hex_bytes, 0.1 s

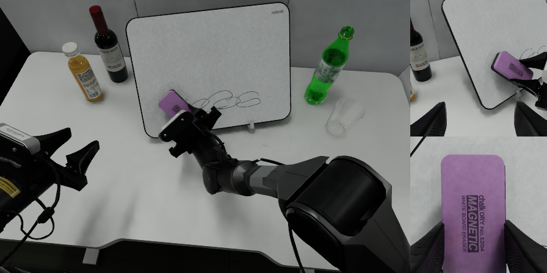R -51 576 404, -39 33 86, 72 -47 51, 47. L -230 455 263, 41 33 85, 90 -1 -44, 57. Camera 685, 0 86 52, 100 0 0

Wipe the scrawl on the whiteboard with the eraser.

70995D79B8067F57F3FC58008008008008008006EC
